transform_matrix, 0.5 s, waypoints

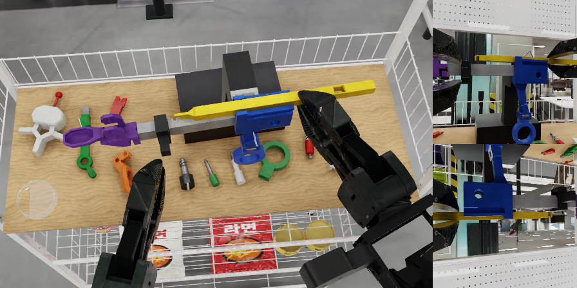R 552 -100 221, 91 42 -2, 2 1 100, 12. L 483 95 190, 96 -27 3, 3 -2 -100, 23. Camera 239 38 774, 43 -3 -90, -8 -100 0
right matrix: -0.424 0.017 0.905 0.552 0.905 0.006 0.424 -0.100 0.002 1.000 -0.018 0.221; gripper: 0.012
left matrix: -0.269 0.031 0.963 0.483 -0.963 -0.017 -0.269 0.095 0.008 -0.999 0.034 0.190; gripper: 0.023

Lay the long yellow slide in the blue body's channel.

right matrix: -0.420 0.020 0.908 0.552 0.908 0.005 0.420 -0.100 0.004 1.000 -0.020 0.214; gripper: 0.027
left matrix: -0.269 0.030 0.963 0.483 -0.963 -0.017 -0.269 0.095 0.008 -0.999 0.034 0.190; gripper: 0.024
